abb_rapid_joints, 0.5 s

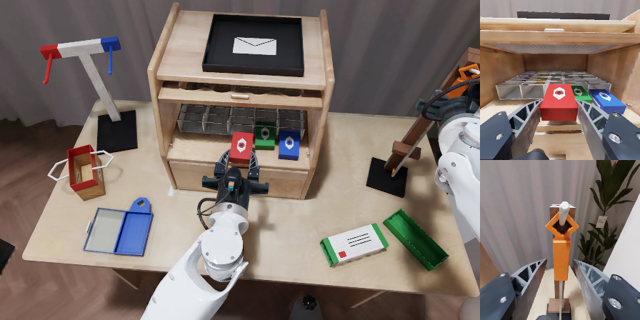R joints -52 -13 54 -103 92 19 -42, 586 -468 356, 90 -32 -30, -33 -94 0, 46. L joints 90 -89 -52 -107 -5 21 35, 502 -19 220, 99 -9 -11, -9 -100 1, 50. Camera 83 -40 821, 56 3 -83, 5 -100 0
T_ROB_R: MoveAbsJ [-52.0,-13.1,54.4,-103.3,92.3,18.6,-42.3], vmax, fine, tool0;
T_ROB_R: g_MoveTo 45.5;
T_ROB_L: MoveAbsJ [89.6,-88.9,-51.6,-106.7,-4.8,21.0,34.7], vmax, fine, tool0;
T_ROB_L: g_MoveTo 49.9;

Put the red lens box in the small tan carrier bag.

T_ROB_R: MoveAbsJ [-56.1,-2.4,55.4,-113.9,100.2,12.5,-45.8], vmax, fine, tool0;
T_ROB_R: g_MoveTo 45.8;
T_ROB_L: MoveAbsJ [90.6,-73.5,-57.6,-120.6,-10.2,35.7,22.4], vmax, fine, tool0;
T_ROB_L: g_MoveTo 39.3;
